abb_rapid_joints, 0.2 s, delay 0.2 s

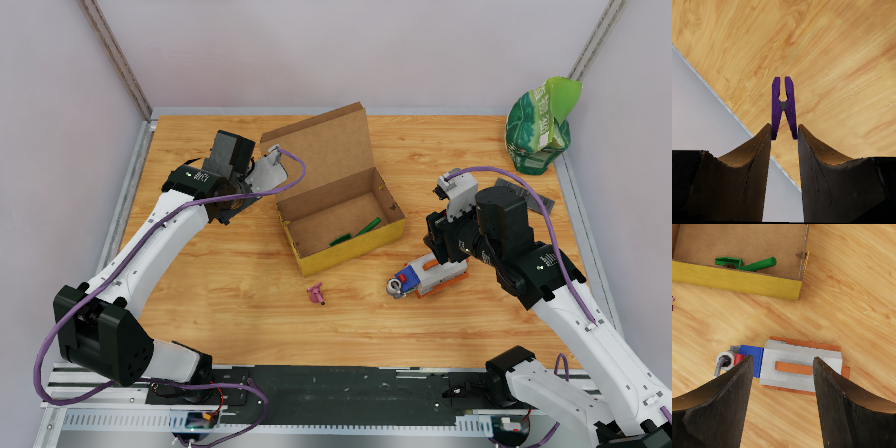R joints 26 51 52 -36 -5 -4, 245 -168 213, 68 45 -58, 55 -83 0, 49. L joints -21 81 74 -52 -16 38, 326 257 190, 55 8 -83, -67 -56 -49, 20. Camera -162 10 956, 50 2 -87, 1 -100 -1
T_ROB_R: MoveAbsJ [26.2,51.4,52.2,-35.8,-5.4,-4.0], vmax, fine, tool0;
T_ROB_R: g_MoveTo 49.1;
T_ROB_L: MoveAbsJ [-20.7,80.8,73.5,-52.4,-15.7,38.4], vmax, fine, tool0;
T_ROB_L: g_MoveTo 19.7;

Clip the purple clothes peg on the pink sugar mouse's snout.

T_ROB_R: MoveAbsJ [25.3,52.1,54.0,-37.0,-8.1,-5.5], vmax, fine, tool0;
T_ROB_R: g_MoveTo 49.3;
T_ROB_L: MoveAbsJ [-33.5,82.7,76.7,-64.2,-20.4,46.4], vmax, fine, tool0;
T_ROB_L: g_MoveTo 18.2;
